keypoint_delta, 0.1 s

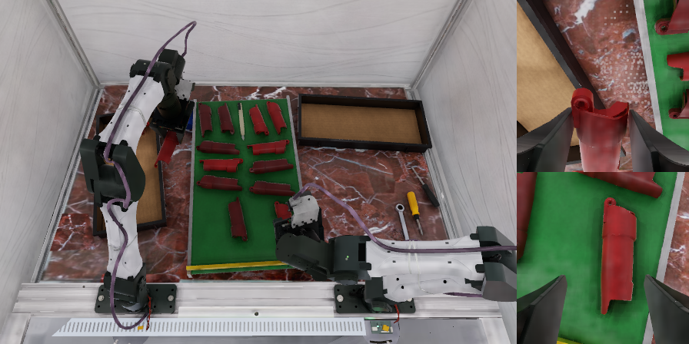R 92 831 333, -28 49 83, 95 2 31, 64. L -228 804 595, 0 98 20, 97 5 -23, 41. Camera 952, 1 86 51, 100 -1 0

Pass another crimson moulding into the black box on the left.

R506517498507502506518496502 L450508528483500487544501504
